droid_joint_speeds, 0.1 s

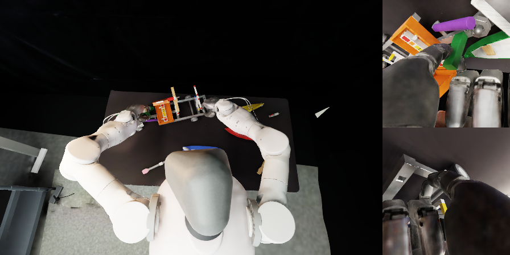R joints 88 -18 -27 56 -80 4 0, 561 -19 47, -10 21 -97, -96 -28 4, 0, tips -36 -93 186, -34 -100 190, -20 -80 98, 0 -81 92, 18 -88 81. L joints 104 -53 -52 81 -58 -15 -7, 524 315 76, 10 -32 -94, 95 33 -1, 12, tips -38 85 188, -37 111 193, -16 79 100, 3 80 94, 21 85 83. Camera 67 45 1156, 34 1 -94, 4 -100 0

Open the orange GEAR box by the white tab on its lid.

[-0.08, 0.03, -0.03, -0.05, -0.01, -0.07, 0.01, 1.00, 0.000, 0.000, 0.000, 0.000, 0.000, 0.000, 0.000, 0.000, 0.000, 0.000, 0.000, 0.000, 0.000, 0.000, 0.000, 0.01, -0.01, 0.00, 0.01, 0.00, 0.01, 0.00, 1.00, 0.000, 0.000, 0.000, 0.000, 0.000, 0.000, 0.000, 0.000, 0.000, 0.000, 0.000, 0.000, 0.000, 0.000, 0.000]
